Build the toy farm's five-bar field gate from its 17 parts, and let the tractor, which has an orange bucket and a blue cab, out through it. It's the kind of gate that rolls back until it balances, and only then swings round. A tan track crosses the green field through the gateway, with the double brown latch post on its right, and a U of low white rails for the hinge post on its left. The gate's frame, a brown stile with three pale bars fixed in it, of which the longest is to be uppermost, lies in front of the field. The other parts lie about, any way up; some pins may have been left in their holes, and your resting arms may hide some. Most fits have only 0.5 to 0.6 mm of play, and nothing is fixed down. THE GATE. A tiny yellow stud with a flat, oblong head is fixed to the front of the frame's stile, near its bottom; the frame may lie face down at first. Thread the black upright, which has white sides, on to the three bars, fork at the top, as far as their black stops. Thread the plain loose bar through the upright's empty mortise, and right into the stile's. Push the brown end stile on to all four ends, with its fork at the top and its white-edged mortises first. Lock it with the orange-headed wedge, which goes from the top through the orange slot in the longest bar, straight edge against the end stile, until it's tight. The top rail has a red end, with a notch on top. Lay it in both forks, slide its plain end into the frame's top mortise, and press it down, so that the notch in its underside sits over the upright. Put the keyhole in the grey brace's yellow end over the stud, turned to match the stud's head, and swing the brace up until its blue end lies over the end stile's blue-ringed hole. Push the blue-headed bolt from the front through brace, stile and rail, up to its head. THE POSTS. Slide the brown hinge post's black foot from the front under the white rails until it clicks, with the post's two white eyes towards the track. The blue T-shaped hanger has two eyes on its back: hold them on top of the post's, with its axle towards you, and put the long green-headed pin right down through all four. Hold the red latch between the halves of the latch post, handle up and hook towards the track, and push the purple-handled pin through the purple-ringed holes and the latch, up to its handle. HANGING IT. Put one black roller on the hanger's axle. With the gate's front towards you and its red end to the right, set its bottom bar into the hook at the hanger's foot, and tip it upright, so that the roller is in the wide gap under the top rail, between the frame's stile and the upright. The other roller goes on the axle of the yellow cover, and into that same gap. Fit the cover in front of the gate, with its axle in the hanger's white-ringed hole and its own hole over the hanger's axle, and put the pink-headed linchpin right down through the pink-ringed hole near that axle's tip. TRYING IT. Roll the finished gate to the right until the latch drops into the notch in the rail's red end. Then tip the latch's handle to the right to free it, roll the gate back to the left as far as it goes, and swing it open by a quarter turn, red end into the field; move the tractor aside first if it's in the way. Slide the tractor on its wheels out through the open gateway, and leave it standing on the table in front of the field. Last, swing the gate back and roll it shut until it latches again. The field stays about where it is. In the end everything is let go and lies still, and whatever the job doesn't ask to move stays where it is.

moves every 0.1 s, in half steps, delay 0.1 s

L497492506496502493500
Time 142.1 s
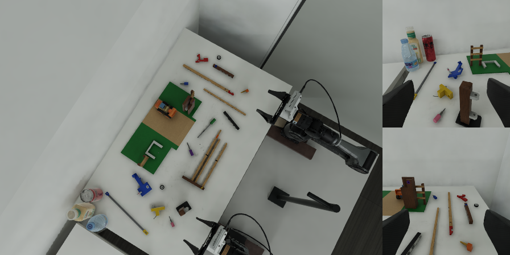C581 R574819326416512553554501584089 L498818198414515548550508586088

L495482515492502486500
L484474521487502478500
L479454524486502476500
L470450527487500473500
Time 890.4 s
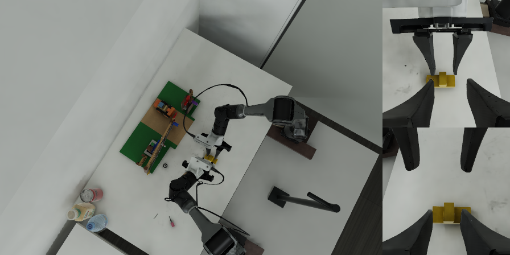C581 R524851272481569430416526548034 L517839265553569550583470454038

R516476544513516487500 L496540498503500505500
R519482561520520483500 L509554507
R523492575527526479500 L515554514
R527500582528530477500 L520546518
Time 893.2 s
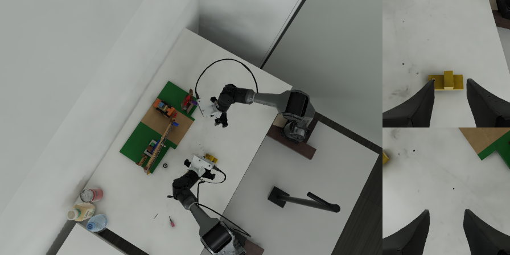C581 R527849312483596477465516592040 L518848267551569552584472454038

R481508516510500508500
R489506509505500504500
R494504506
hold
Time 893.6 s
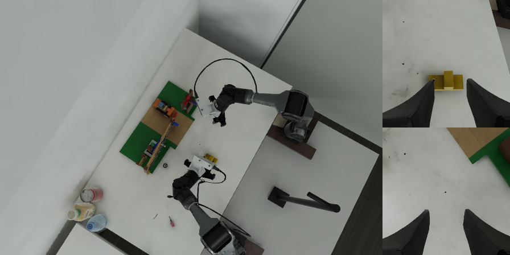C581 R525850314480596480465512593040 L518848267551569552584472454038

hold
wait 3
L506510503
L511520507
L510520506
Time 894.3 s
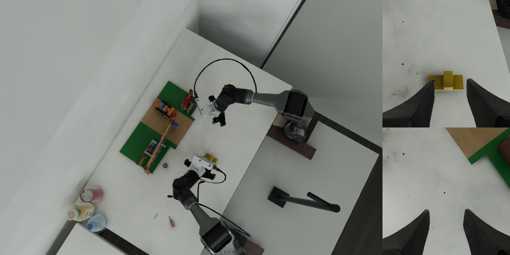C581 R525850314480596480465512593040 L519849268551569551584472454038

L509520507499500498500
L507518508
L508518509
L505514509
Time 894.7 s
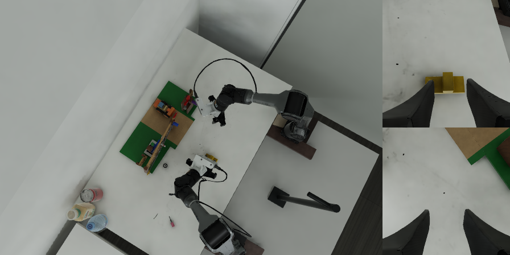C581 R525850314480596481465511593040 L521852269552569551584471454038

L507512508
L506514506
L507514508
L506514506
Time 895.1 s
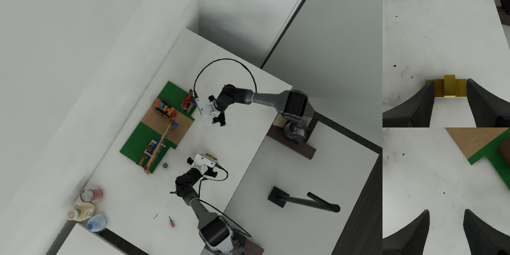C581 R525850314480596481465511593040 L522855270552569551584472454038

L505508504
hold
hold
hold
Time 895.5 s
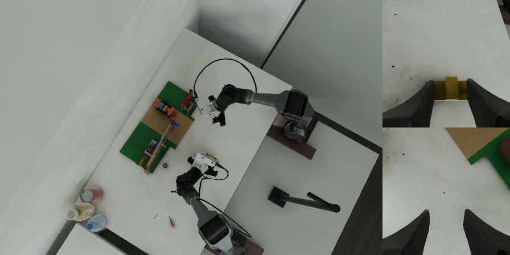C581 R525850314480596481465511593040 L522856271551569551584472454038

L502498499500502500461
L502498499500502500462
L502498499500502500477
L502498499500502500487
